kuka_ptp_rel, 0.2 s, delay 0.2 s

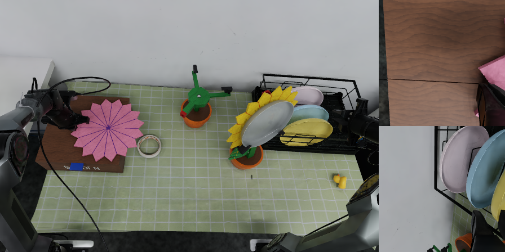R joints -48 105 -75 58 52 3, 394 -524 269, 75 16 -64, -65 -3 -76, 17. L joints 6 120 -75 -3 42 4, 410 339 105, 12 0 -99, 2 -100 0, 0. Camera 5 -2 893, 47 -7 -88, -1 -100 8

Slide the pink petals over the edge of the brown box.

R: PTP_REL {A1 0.11, A2 -0.15, A3 0.02, A4 -0.37, A5 0.01, A6 0.25}
R: GRIP(18.0)
L: PTP_REL {A1 0.03, A2 0.07, A3 -0.15, A4 0.00, A5 0.09, A6 0.03}
